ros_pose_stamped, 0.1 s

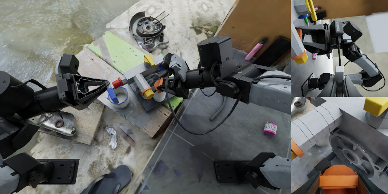R 285 -60 274, 20 79 -58, 97 -25 -2, 40. L 219 105 383, 32 -95 -1, -9 -4 99, 10. Camera 54 0 692, 39 0 -92, 0 -100 0
right_pose: {position: {x: 0.2848, y: -0.0595, z: 0.2743}, orientation: {x: -0.706, y: -0.539, z: -0.358, w: 0.286}}
right_gripper: {position: 0.0397}
left_pose: {position: {x: 0.2194, y: 0.1052, z: 0.3834}, orientation: {x: 0.706, y: 0.080, z: 0.152, w: 0.687}}
left_gripper: {position: 0.0099}

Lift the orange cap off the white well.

right_pose: {position: {x: 0.2855, y: -0.0568, z: 0.2822}, orientation: {x: -0.702, y: -0.544, z: -0.357, w: 0.290}}
right_gripper: {position: 0.0000}
left_pose: {position: {x: 0.2195, y: 0.1051, z: 0.3836}, orientation: {x: 0.706, y: 0.081, z: 0.151, w: 0.687}}
left_gripper: {position: 0.0000}
